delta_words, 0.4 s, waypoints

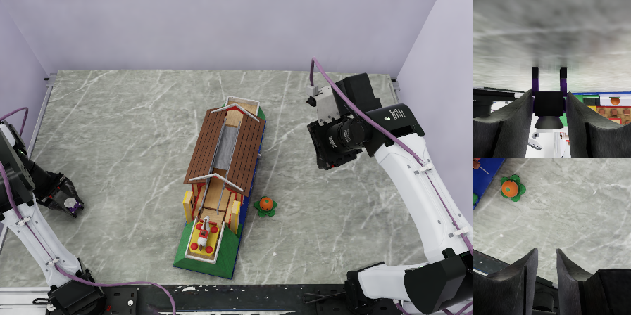R 213 732 446, -22 89 41, 89 2 45, 19. L -395 945 424, 44 87 -21, 47 -3 88, 32. Camera 974, 3 85 52, 100 -3 0

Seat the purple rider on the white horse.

R left 1 tipaway 0 open 1 L right 15 up 45 near 15 tipaway 9 ccw 1 tipright 2 close 32
